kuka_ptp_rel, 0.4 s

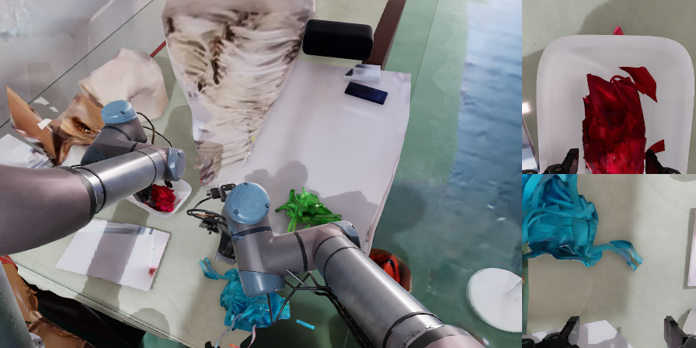R joints 121 -77 116 -148 -83 31, 415 160 119, 23 27 -94, -6 96 26, 87. L joints 95 -69 109 -127 -99 111, 526 417 41, -5 -17 -98, 97 -26 -1, 72. Camera 7 -44 953, 59 17 -79, 28 -96 0

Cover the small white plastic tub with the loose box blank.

R: GRIP(87.3)
L: PTP_REL {A1 -0.01, A2 -1.62, A3 -1.26, A4 2.86, A5 0.05, A6 -0.01}
L: GRIP(73.1)
